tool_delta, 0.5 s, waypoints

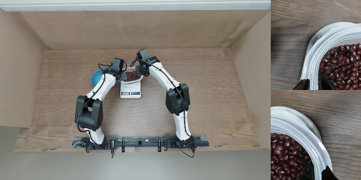R 28 804 442, -23 93 29, 95 16 26, 7. L -116 802 402, 4 91 42, 96 -15 23, 7. Camera 912, -1 94 35, 100 1 0

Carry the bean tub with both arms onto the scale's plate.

R492500522500502498494 L500497517500505500493
